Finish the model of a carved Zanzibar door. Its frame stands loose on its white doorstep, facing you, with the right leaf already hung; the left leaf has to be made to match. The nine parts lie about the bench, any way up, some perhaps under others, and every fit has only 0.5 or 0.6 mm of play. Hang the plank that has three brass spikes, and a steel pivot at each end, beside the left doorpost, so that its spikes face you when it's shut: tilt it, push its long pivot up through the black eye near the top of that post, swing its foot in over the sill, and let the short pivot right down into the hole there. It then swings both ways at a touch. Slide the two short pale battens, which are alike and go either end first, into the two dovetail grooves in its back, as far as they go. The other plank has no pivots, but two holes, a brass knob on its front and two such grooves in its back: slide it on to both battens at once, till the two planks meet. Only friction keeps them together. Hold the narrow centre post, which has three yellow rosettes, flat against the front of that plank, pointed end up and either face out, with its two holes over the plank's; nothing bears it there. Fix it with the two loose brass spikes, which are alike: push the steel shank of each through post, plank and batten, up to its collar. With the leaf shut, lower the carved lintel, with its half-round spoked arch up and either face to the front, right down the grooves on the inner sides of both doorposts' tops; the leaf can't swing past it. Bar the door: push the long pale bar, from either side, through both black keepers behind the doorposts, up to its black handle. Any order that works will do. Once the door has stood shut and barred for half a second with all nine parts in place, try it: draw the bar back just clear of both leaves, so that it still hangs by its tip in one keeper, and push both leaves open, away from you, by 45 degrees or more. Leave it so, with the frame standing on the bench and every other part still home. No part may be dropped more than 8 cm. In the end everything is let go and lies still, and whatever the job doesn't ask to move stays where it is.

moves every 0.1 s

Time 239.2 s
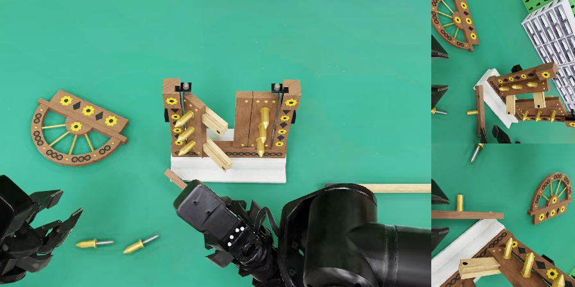C560 R499691331466569564565467569028e594622276 L450663322543557570575521437032e382591219

R501518505
R501517505
R501515503
R501511502
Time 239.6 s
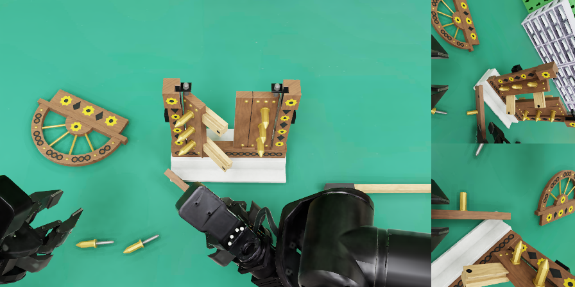C560 R500697333467569564564467569028e593623275 L450663322543557570575521437032e382591219

R500508501
R500504500500500500472
R500501499500500500472
R499500499500500500483
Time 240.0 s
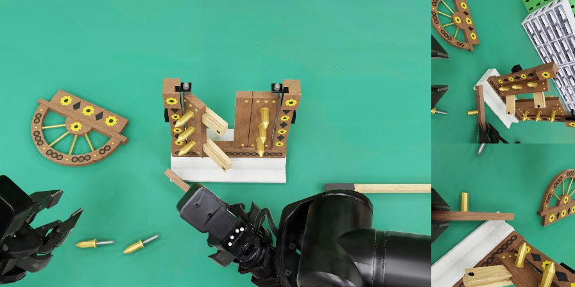C560 R500699333467569564564467569012e592624275 L450663322543557570575521437032e382591219

R499500500500500500489
R499500500500500500489
R500500500500501500489
R500496500
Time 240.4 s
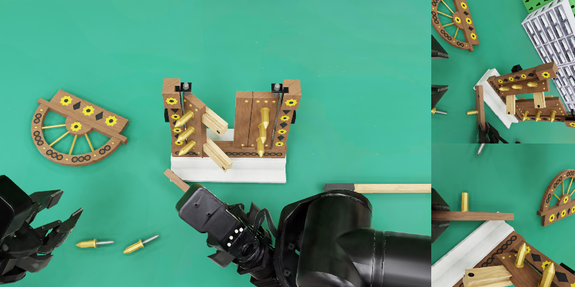C560 R500699333467569564565467569012e592624275 L450663322543557570575521437032e382591219

R500491500
R500481501
R502472503
R501473504
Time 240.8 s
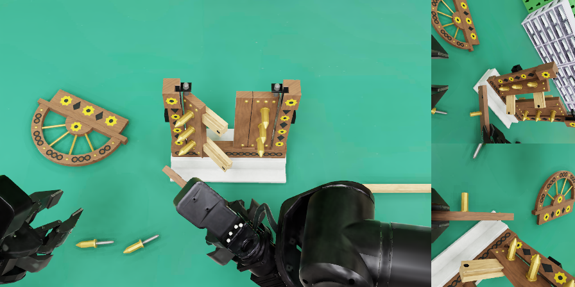C560 R500692332467570564565467569012e593622276 L450663322543557570575521437032e382591219

R501478504
R501488503
R501494504
R502498502
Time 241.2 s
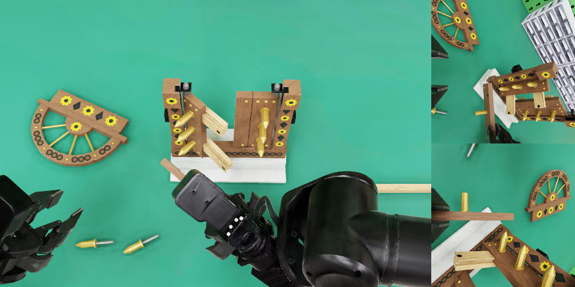C560 R500688333467569564565467569012e594620277 L450663322543557570575521437032e382591219

R502498502
R502498502
R502498502
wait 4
R505499492501499503490 L503501501499498498514
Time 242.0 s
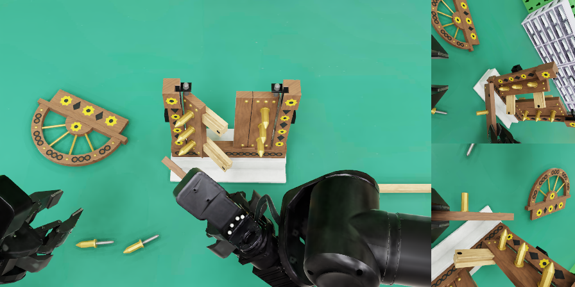C560 R500687333467568565565467568012e596620276 L450663322543557570575521438034e382590220

R511497484501499506490 L506502503499495495514
R519498475501498508490 L509505503499494493510
R522497472502497510490 L510507502498493491500
R521499475501498509490 L509507501498494492500
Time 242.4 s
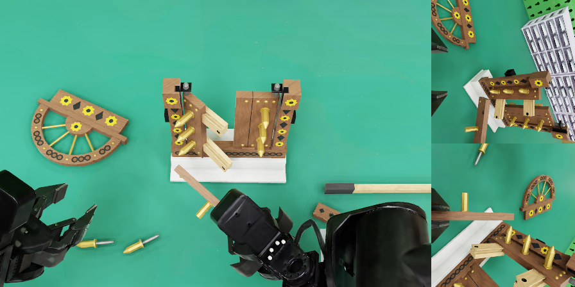C560 R507684325457561566567472569012e609620269 L454664324542553574583511445046e382589226

R525499480501498509490 L509508502498494492500
R529495483502497511490 L511508503497492491500
R533497485501498509490 L511509502497493491500
R533497490500498508490 L511508501498494491500
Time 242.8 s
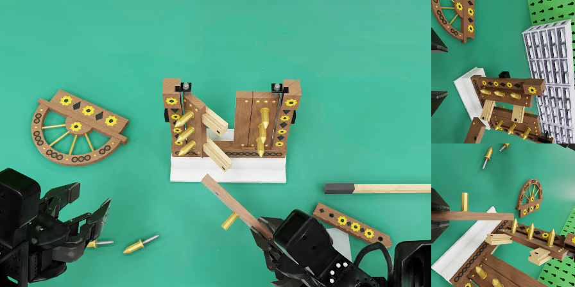C560 R518681320446553566567480571012e623617257 L458665326541548577589498454046e384588234

R534494496501498510490 L509509502498493491500
R538494500501498510490 L511509502498494490500
R526500499500499505490 L507508500498497494500
R525498500500499505490 L506508500498496495500
